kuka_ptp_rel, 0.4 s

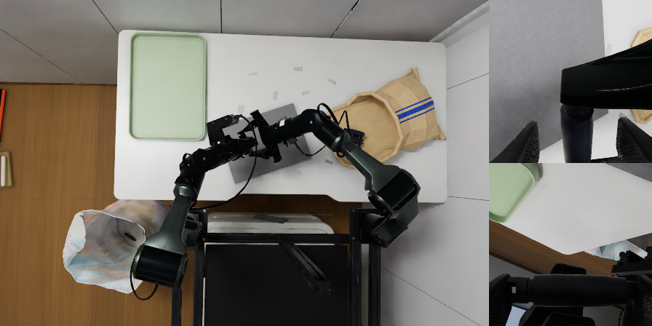R joints 41 121 -89 55 54 64, 258 126 171, -19 72 -67, -83 -48 -29, 71. L joints -13 77 -34 -58 34 13, 258 132 173, 33 -57 -75, 19 -74 65, 43. Camera 160 190 1116, 4 -6 -100, 2 -100 6

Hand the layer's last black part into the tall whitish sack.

R: PTP_REL {A1 0.12, A2 0.08, A3 0.20, A4 -0.21, A5 -0.24, A6 0.14}
R: GRIP(29.8)
L: PTP_REL {A1 -0.28, A2 -0.11, A3 -0.05, A4 0.45, A5 -0.26, A6 -0.71}
L: GRIP(0.0)
